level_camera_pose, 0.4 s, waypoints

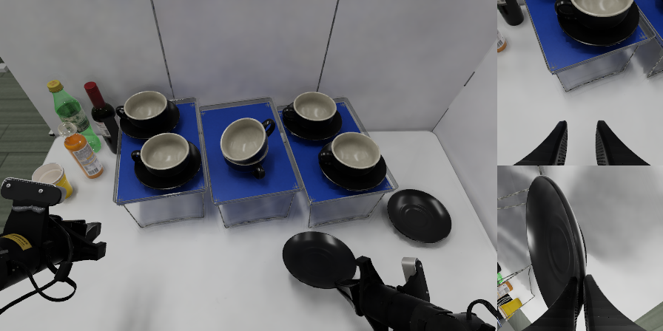R 181 619 189, -41 74 53, 25 66 -71, 4. L -264 467 233, 14 75 65, 98 -1 -20, 21. Camera 732, 0 79 61, 100 0 0
R545655297459574553525566429004 L434617308514575565598499480021

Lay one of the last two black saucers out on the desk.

R511664299458567562531574441000 L434617308514575565598499480022
